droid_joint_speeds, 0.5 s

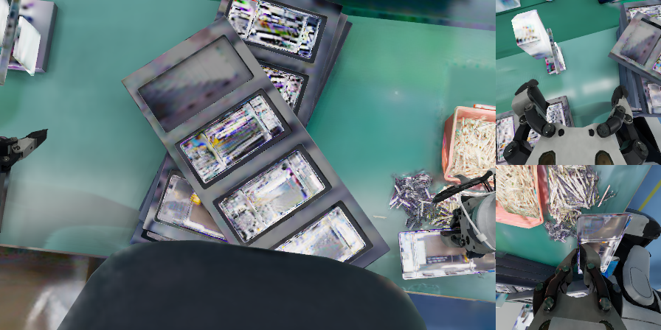R joints 45 -23 -73 -121 131 36 -36, 281 -325 117, 2 2 -100, -98 -20 -2, 3. L joints 109 -80 -123 -133 53 -30 -62, 356 356 236, 78 -19 -60, -26 -97 -2, 120. Camera 180 -10 1056, 17 2 -99, 11 -99 0

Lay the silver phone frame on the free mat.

[-0.51, -0.27, 0.22, 0.12, 0.24, -0.46, -0.02, 1.00, 0.00, 0.00, 0.00, 0.00, 0.00, 0.00, 0.00, 0.00]
